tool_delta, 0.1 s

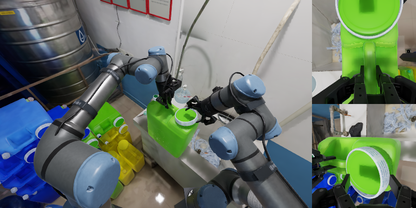R 187 522 392, -33 89 31, 65 45 -61, 74. L 76 563 493, 23 96 -18, -69 3 -72, 23. Camera 939, 1 75 67, 100 -1 0

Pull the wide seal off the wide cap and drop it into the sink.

R500507498487499500483 L500500500500500500477
